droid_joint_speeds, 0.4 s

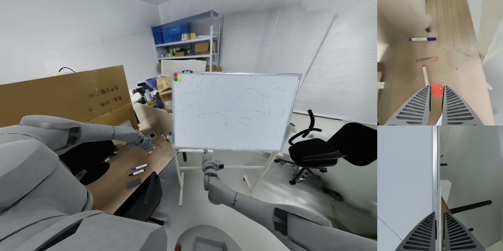R joints -26 -9 -75 -73 147 50 14, 643 70 -6, 92 18 -36, -37 2 -93, 15. L joints -36 70 123 -87 -69 31 10, 611 516 7, 51 20 -84, -41 -80 -44, 25. Base. Head 12 36. Camera 49 37 674, 79 20 -58, 19 -98 -8

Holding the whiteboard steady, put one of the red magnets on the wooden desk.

[0.00, 0.00, 0.00, 0.00, 0.00, 0.00, 0.00, 0.94, 0.26, 0.05, 0.12, 0.12, 0.09, -0.20, -0.09, 0.88, 0.000, 0.000, 0.000, 0.00, 0.00]
